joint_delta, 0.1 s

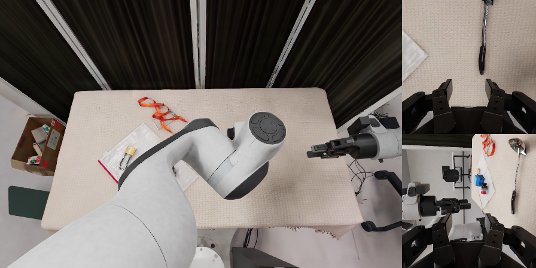R joints -24 24 -15 -118 51 72 -110, 417 -328 225, -7 98 -21, 2 -21 -98, 50. L joints -61 0 17 -136 0 135 -93, 361 -93 191, 0 0 -100, 7 -100 0, 50. Camera 196 19 867, 39 1 -92, 2 -100 -1

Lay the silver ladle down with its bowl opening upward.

R500500500500500500500501 L501488500488506500499501
